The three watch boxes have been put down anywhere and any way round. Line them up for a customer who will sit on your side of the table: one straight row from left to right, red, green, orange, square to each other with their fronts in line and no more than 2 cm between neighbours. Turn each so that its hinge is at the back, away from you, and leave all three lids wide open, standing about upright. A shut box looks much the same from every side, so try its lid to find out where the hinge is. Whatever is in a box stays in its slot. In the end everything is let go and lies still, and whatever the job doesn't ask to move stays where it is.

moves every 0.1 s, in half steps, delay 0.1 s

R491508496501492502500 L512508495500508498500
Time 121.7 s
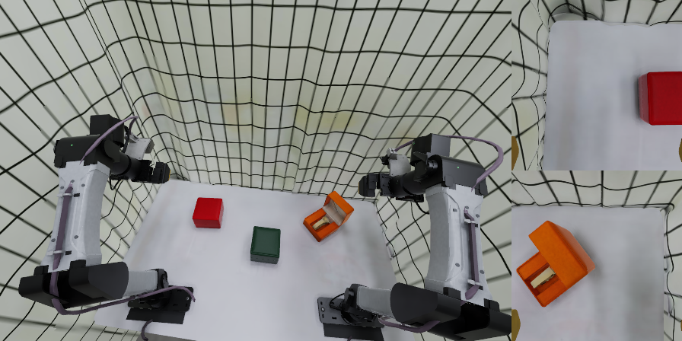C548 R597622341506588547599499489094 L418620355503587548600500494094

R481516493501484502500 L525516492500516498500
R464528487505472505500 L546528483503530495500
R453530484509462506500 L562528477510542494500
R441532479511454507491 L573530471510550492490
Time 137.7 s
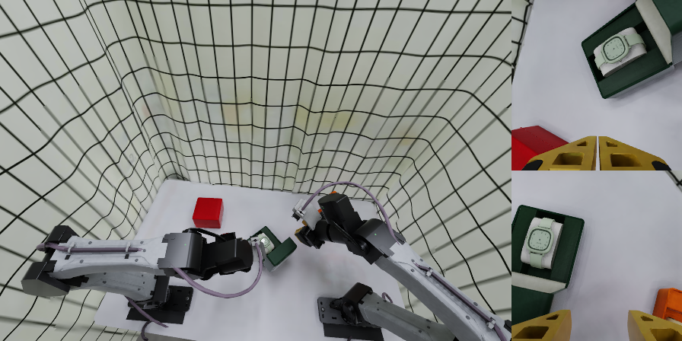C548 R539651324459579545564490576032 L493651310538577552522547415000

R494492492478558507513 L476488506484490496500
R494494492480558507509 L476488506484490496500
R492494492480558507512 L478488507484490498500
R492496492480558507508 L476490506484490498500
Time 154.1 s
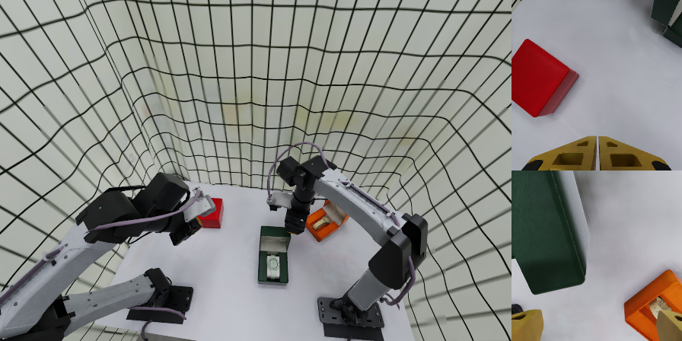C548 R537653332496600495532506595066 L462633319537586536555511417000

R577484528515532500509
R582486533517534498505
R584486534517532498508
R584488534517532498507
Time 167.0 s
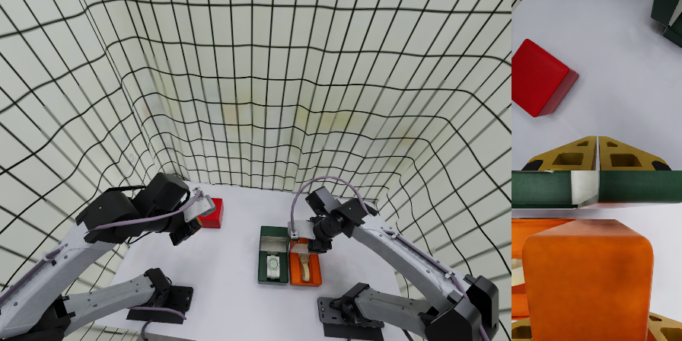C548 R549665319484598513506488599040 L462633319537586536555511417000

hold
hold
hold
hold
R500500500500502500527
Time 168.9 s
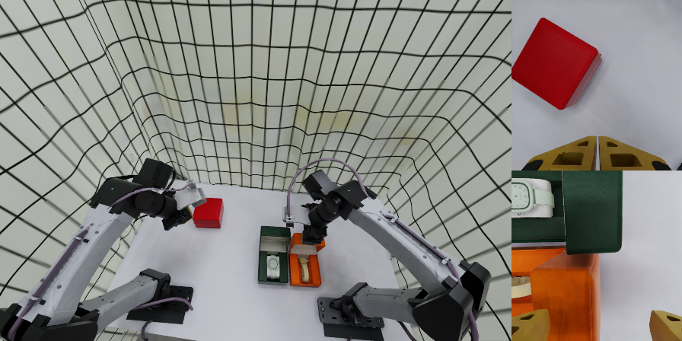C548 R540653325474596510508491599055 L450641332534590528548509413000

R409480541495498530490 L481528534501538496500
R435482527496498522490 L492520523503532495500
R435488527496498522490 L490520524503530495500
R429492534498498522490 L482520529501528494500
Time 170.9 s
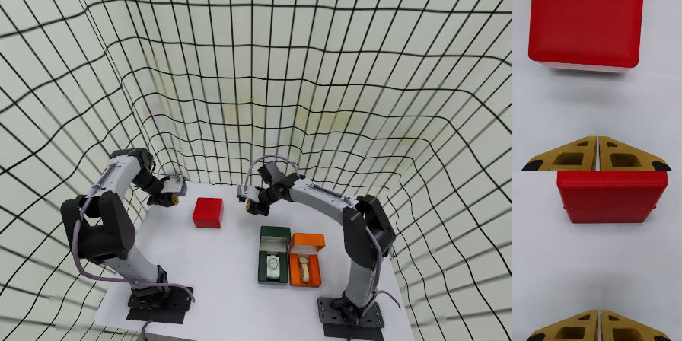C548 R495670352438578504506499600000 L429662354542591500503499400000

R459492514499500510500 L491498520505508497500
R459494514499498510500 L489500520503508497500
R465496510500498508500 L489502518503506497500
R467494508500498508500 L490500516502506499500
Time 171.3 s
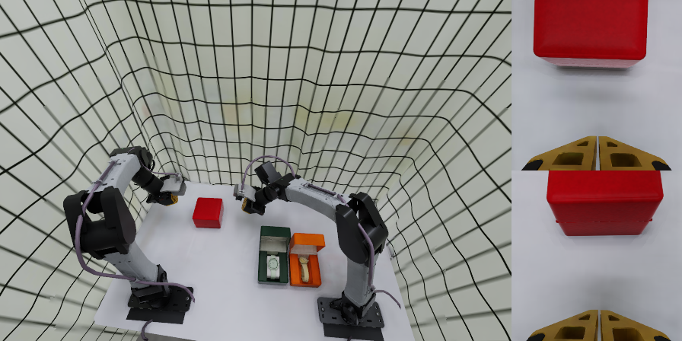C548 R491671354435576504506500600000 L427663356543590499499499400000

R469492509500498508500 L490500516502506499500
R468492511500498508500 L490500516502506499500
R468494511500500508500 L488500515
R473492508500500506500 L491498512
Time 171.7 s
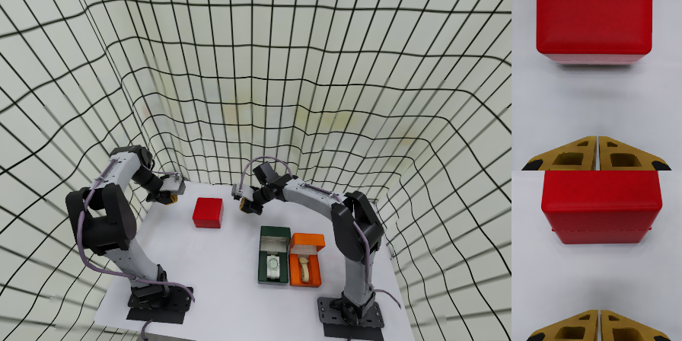C548 R488672355433574504506500600000 L426663358543590498497499400000

R478490505 L493496511
R481488503 L494496509
R483488504 L494496507
R482488506 L494496507
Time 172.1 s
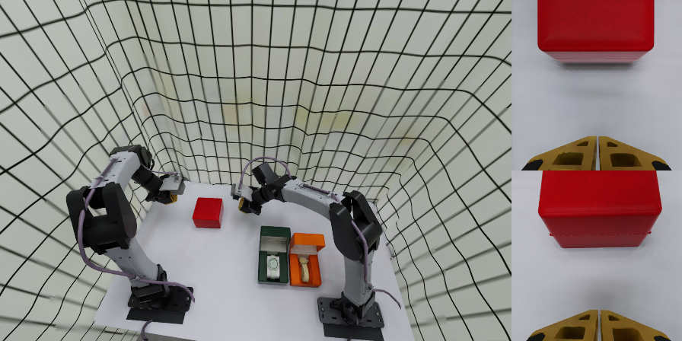C548 R487672355433574504506501600000 L426663358543590498496499400000

R487490503 L497498505
R491494502 L499500504
hold
hold
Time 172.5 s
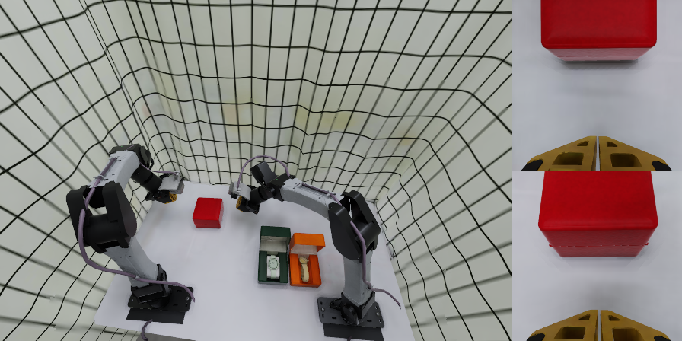C548 R485671356432573504506500600000 L425663359543590498496500400000

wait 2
R500500500498502500500 L502500500496492499500
R498502500498504501500 L504502501490486498500
R498502500496506501500 L508504502482474497500
R499506498494508500500 L510508501474464497500
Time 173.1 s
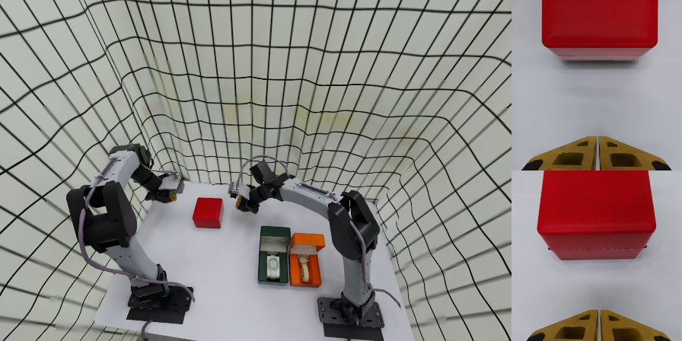C548 R485671356431572504507501600000 L425663359543590497498498400000

R497508495494510500500 L515508500469458498500
R498510493492512500500 L518508501467454500500
R501516490490514499500 L520508503464454503500
R504522491488516499500 L524508502464454503500
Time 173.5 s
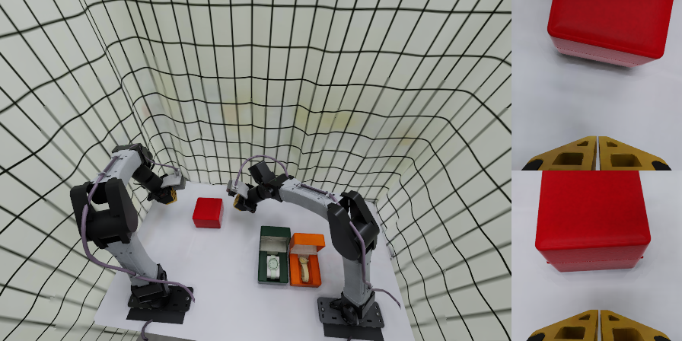C548 R482669356429570506510502599000 L426665359544589493517484403000

R505524489486518497500 L524510502464454505500
R505524489486520497500 L523512500463454507500
R504522491487522495500 L520512501463454509500
R508524492487522495500 L520512501462454511500
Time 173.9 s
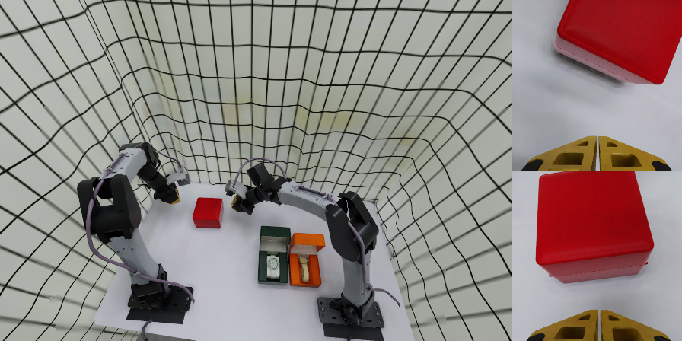C548 R480670355428569507517508598000 L429667360545588486537468413000

R507522496487522495500 L518512501462454511500
R509522496487524495500 L516512500462454511500
R507522496487524495500 L515512498463454509500
R508524494487524495500 L513512499465454510500
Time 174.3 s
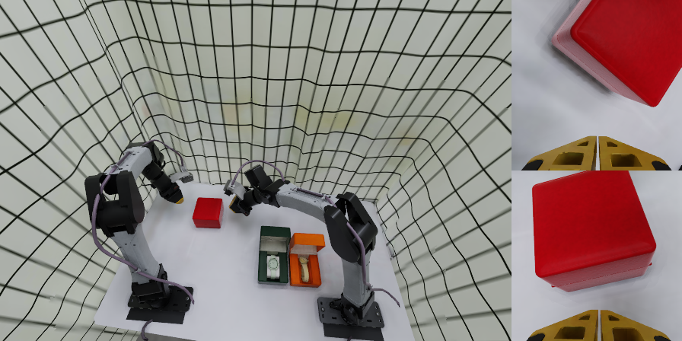C548 R478671355427568509525513596000 L431668361546587480556454431000

R509522496489522495500 L515510500465454508500
R509522496489522495500 L516508500466454506500
R511522497489524495500 L516508500466452504500
R509522496489524495500 L518508501464452503500
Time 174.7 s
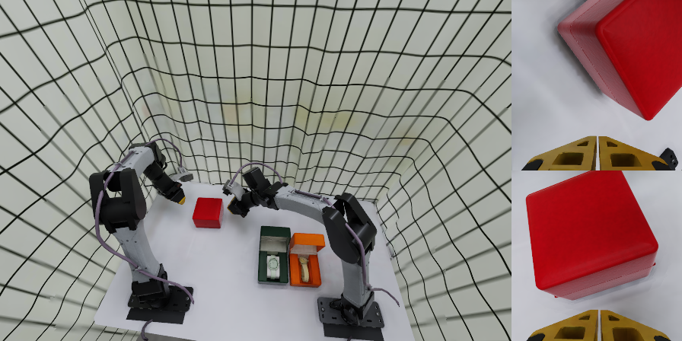C548 R476672354427568512533519593000 L431670361548585476570447453000

R509524496489524493500 L516506500465452501500
R509522498489522493500 L516506502465452501500
R509524498491522494500 L514504502465452499500
R508526500491520496500 L512504503465452499500
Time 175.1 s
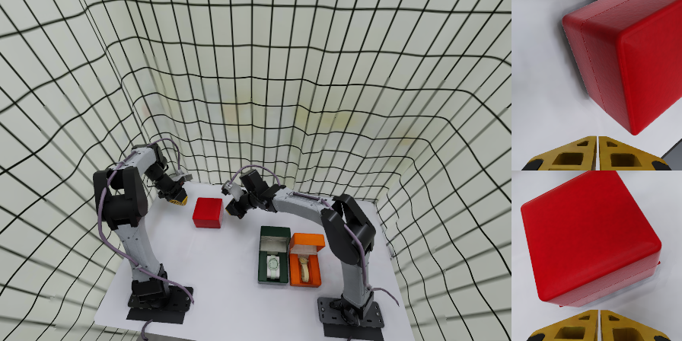C548 R475672354428568515540524588000 L433672361552581472579442479000

R508532500491520494500 L510506502464452497500
R508540500491518494500 L507506504464452497500
R509546498494514492500 L507504504464452497500
R509550498494510490500 L507504506464452497500
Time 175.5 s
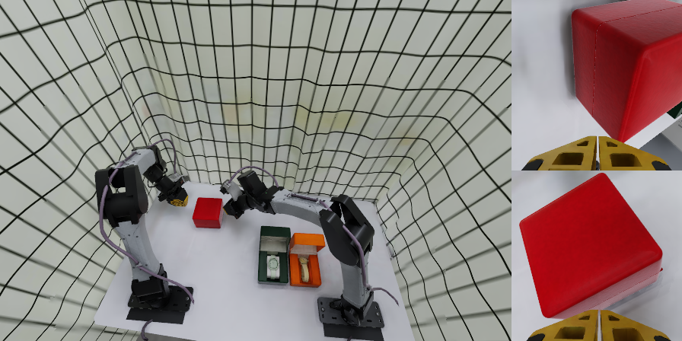C548 R472672354428567517545527585000 L433673361559575471580440507000

R511550499497508489500 L509502506464452497500
R510544501498508491500 L509504504462452494500
R508538500500506492500 L510506502462454494500
R511538499498506491500 L510508501460454494500
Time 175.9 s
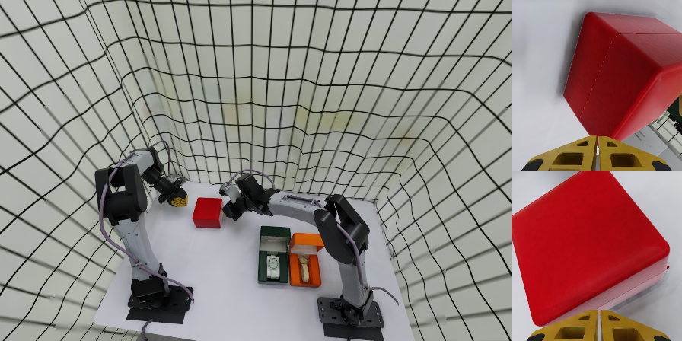C548 R471675354428567517547528584000 L433674362566570473574442533000

R511542499499506489500 L516514496461460492500
R508540502500506492500 L521520491463466493500
R508536502502506492500 L526528488473476493500
R510532502500506492500 L525530490481484495500
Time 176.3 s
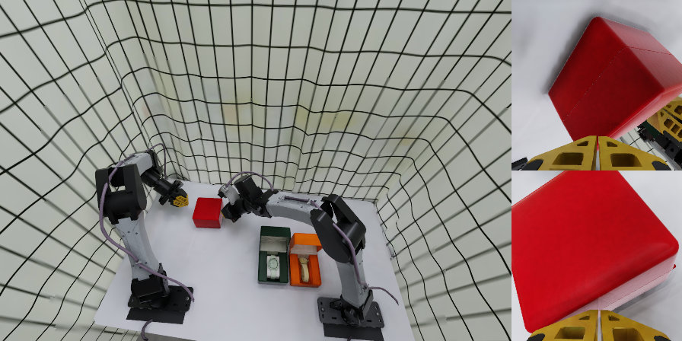C548 R470678354429568517547528584000 L434675363572565476566446552000

R512530501500506492500 L526528488486490497500
R512528503500506492500 L522522487488494497500
R512526503502504492500 L522522485488496497500
R510524502501504494500 L524522488490498498500
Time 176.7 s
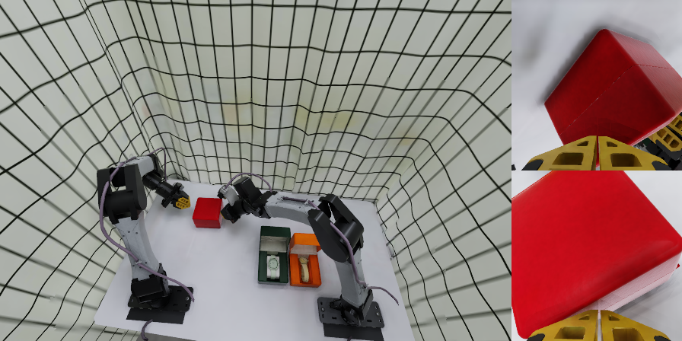C548 R470680353429569517547528583000 L435679363574563478562447559000

R510522502501504494500 L524524486490500498500
R510522502501504494500 L524524486490500498500
R510522501502504492500 L522520485490500498500
R510522501502504492500 L519516484490498498500
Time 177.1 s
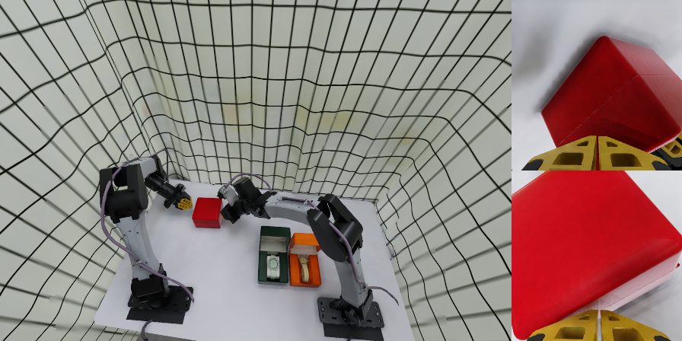C548 R469681354429568517547528583000 L437681363575563478562447558000

R510520501501504494500 L516512486490498498500
R510520501501504494500 L514510485490498498500
R512520501500504494500 L514510487492498498500
R511518499500504494500 L514510487492500498500
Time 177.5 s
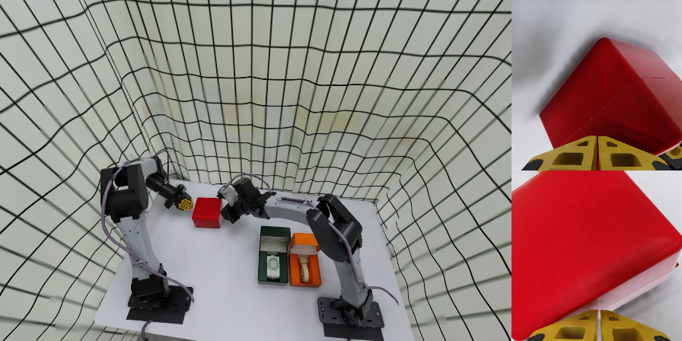C548 R469681354429569518548527583000 L437682363575562478561448559000

R509514498 L511508488492500500500
R506508500 L506504493
R504502499 L503502497
hold
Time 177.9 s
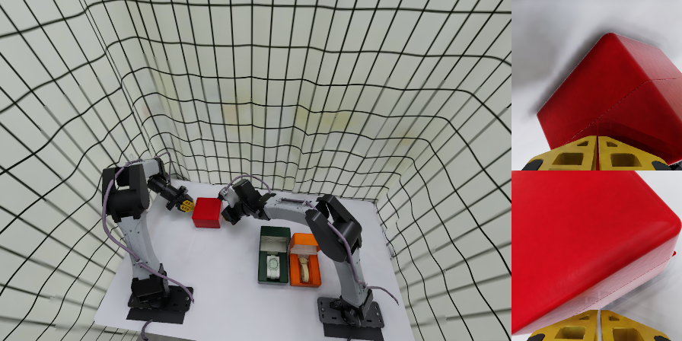C548 R470683354431570519550526583000 L439683362575561476561449561000

hold
hold
R496496501 L504502499
R494498500 L507500498
R489496501 L509500498
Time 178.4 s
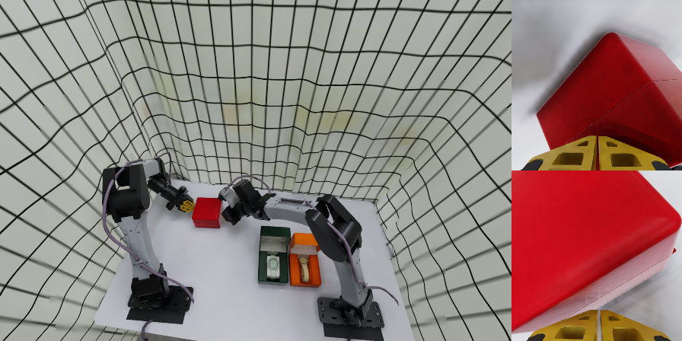C548 R470683354431570519550526583000 L439683361575561475561450562000

R487496501 L508498500
R484494500 L510496502502500499500
R481486503501498504500 L514494503
R479480503503496505500 L516492504503498495500
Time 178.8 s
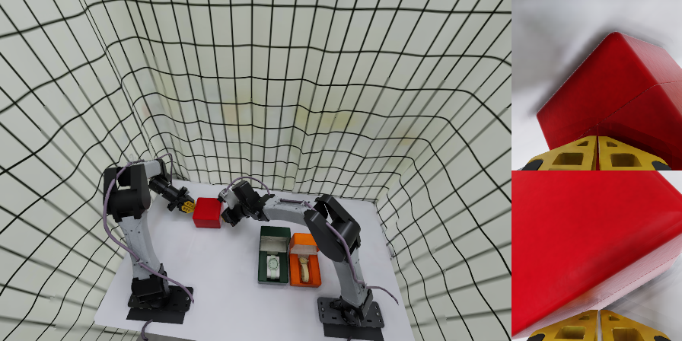C548 R470685352432571518550527582000 L440684361575561475561451562000

R478474505502496507500 L516490504503498495500
R475472502504494509500 L517488504504498493500
R471468499503492511500 L521484505504498491500
R469468492503494511500 L521484507504498491500
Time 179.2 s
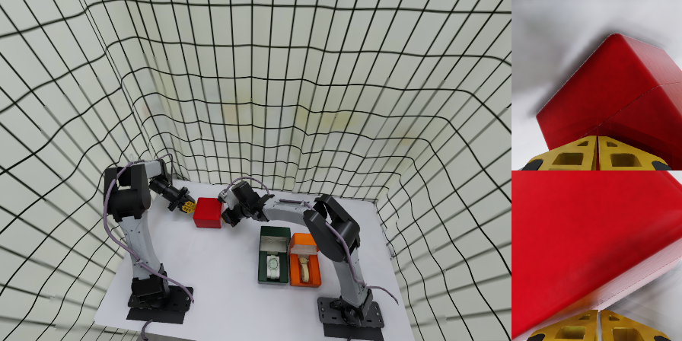C548 R470685352433572518551527582000 L441684361575561475561451562000

R468470488501494511500 L521484507504498491500
R466470481501498511500 L521484507504498493500
R465468477503502511500 L521486507504498493500
R461468465504506509500 L521486507504498493500
R457466458506510510500 L521486507504500493500
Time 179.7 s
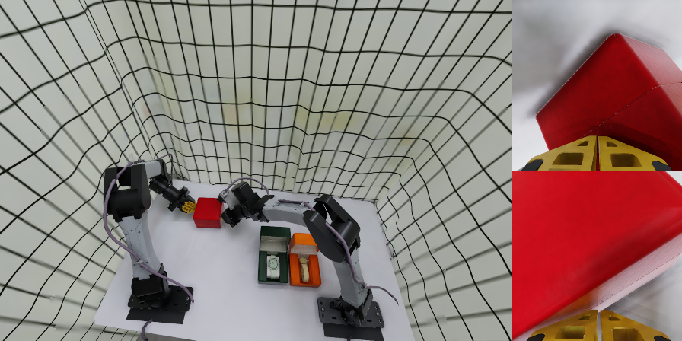C548 R470685352433572520553527580000 L441684361575561475561451562000

R455464451506510510500 L523486506502500492500
R455460451503512511500 L526486504502500492500
R454456453503512513500 L528486503500500494500
R452454453502512515500 L529486501500502494500
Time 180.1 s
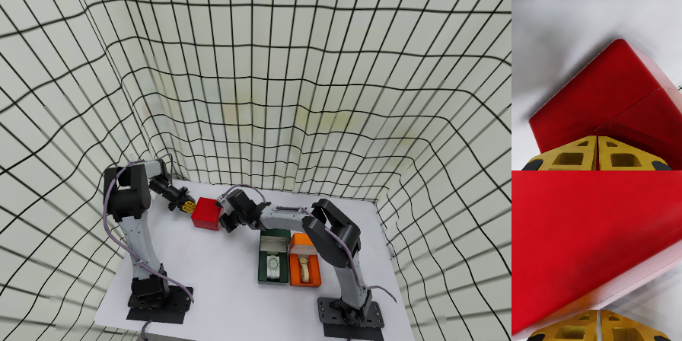C548 R469687348438573528562524575000 L440684362575561476560450562000

R450452454502510515500 L532488498500502494500
R450452454504510517500 L532488496499502496500
R447450458504510517500 L533488492497502495500
R448448460504510517500 L534488488497504495500
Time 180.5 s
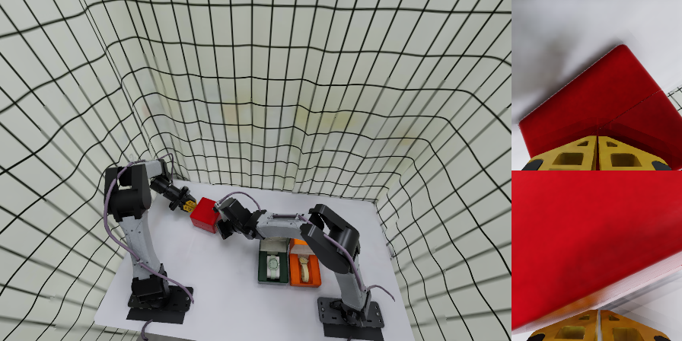C548 R466688343442574534569522569000 L442684363576561477560450562000

R450446471504514517500 L531490483497504497500
R462446494506522516500 L523490483
R469448509509528513500 L515492483
R468448512509528513500 L513490483499502504500
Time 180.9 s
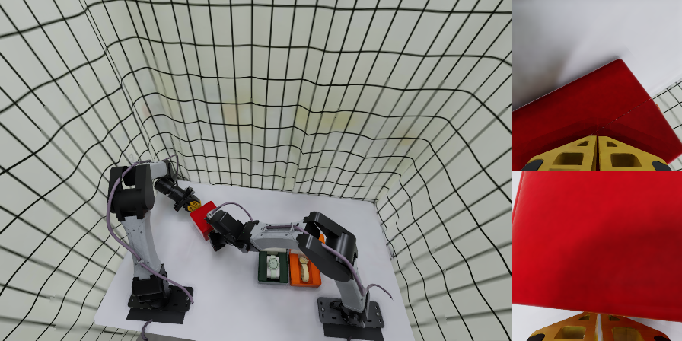C548 R461688333441574534570525566000 L446684362577559475559449563000

R464448511511528513500 L513490483499504506500
R459450514511528513500 L510490484500504506500
R460452519512528511500 L507490487500504506500
R462454521510530511500 L505490489502504507500
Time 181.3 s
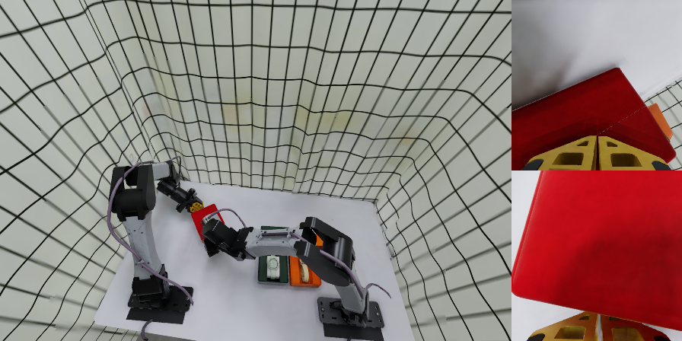C548 R458688328445574539576525560000 L449685360577558474559450563000

R464454520510530511500 L506490491502504509500
R461456517509528513500 L511490490502504509500
R463456517511526513500 L511490490500504508500
R464458518511524513500 L509488490500502506500
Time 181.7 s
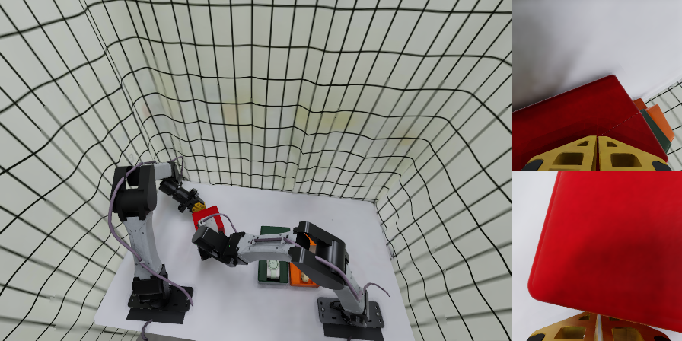C548 R454688326450574545582524553000 L451685360576559473560450563000

R471456524510522511500 L504488491502502507500
R477458527510518511500 L500488492502500507500
R479460526508514510500 L497486497505500505500
R482464522508510510500 L496484501507500504500
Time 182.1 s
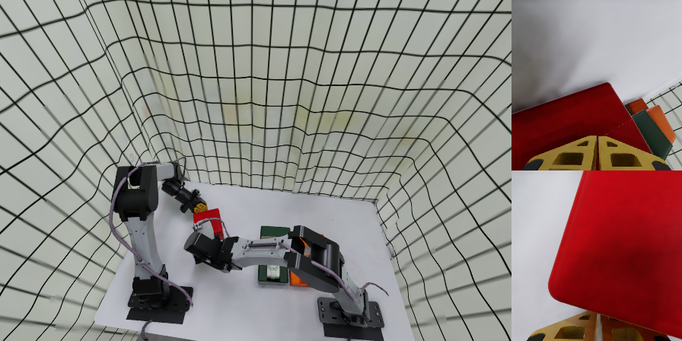C548 R451687323452573548584524548000 L452686360576559472561452563000

R481466516508508508500 L494482509509500504500
R481468510506506508500 L494480517512500503500
R483468508506506508500 L492480523512500503500
R485468502506504508500 L493480527512500503500
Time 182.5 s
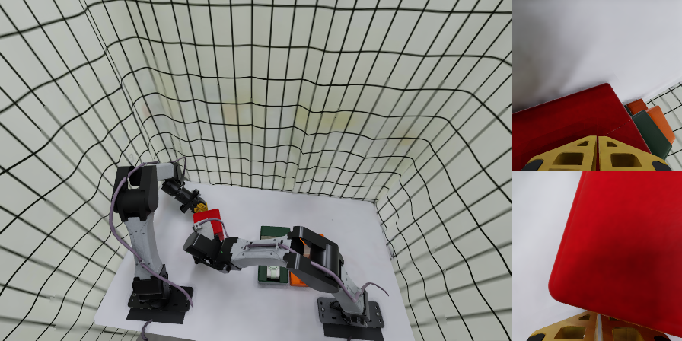C548 R451687323452573548585524547000 L453686360576559472561452563000

R484468498506504508500 L494480533512500503500
R484470492504502507500 L491484535510498502500
R486470490504502507500 L489488534507498504500
R487470495504502507500 L489492528505498503500
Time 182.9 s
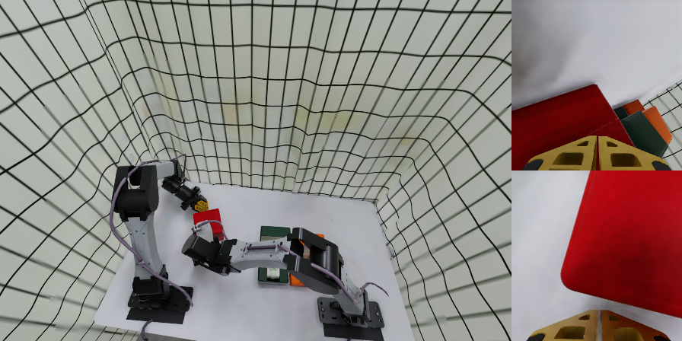C548 R450687322452573549585525547000 L453684362576560474560450562000

R490470499505504505500 L490496522505500503500
R491470504505504505500 L490496516
R492470506505504505500 L490496514505500503500
R490470508504502507500 L490494514
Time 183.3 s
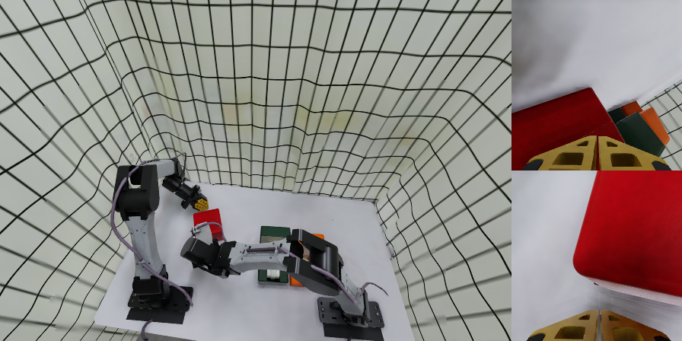C548 R450687320452573549585525547000 L453684364576560474560450562000

R490470508505502505500 L490496514
R490470508505502505500 L491496512
R490470508504502507500 L490500506
R490474506502502507500 L493502502
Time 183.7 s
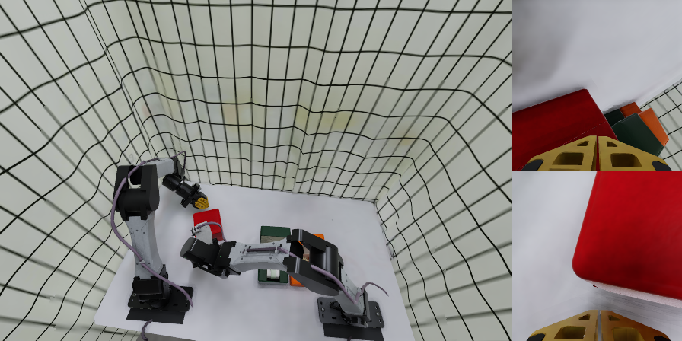C548 R450686321452572550585524546000 L453683365576560476560449561000

R493478502 L494502500
R493480502 L494502500
R496484501 L496502501
R498488500 L496502501
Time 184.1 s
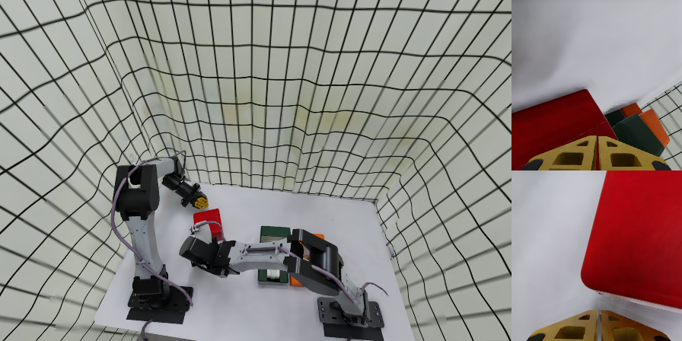C548 R449685321452571551585525546000 L453683365575561475561449561000

R498488500
R498490500
R498492500
hold
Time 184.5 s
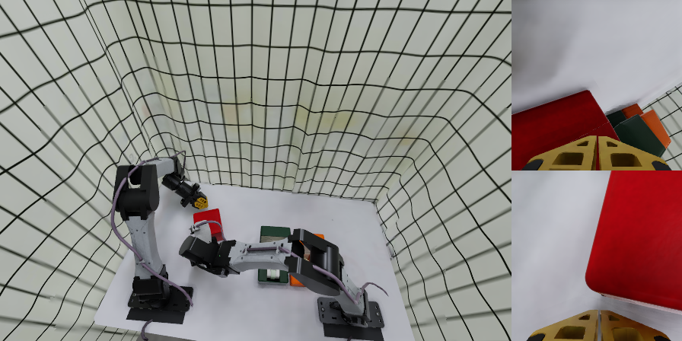C548 R449684321451571551585526546000 L452683365575561475561449561000

hold
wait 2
R501490488500498500500 L492484498496494501500
R503482474 L484468498491488502500
R515470473495490495500 L472458495484478504500
